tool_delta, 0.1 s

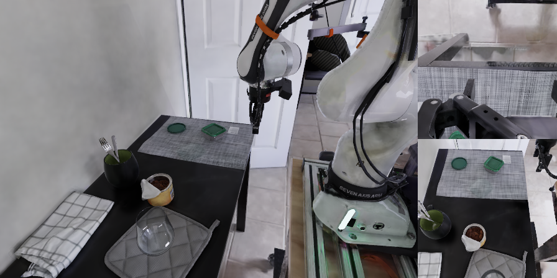R 164 448 766, 0 100 0, -29 0 -96, 85. Camera 559, -2 54 84, 100 4 0

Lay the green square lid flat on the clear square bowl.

done
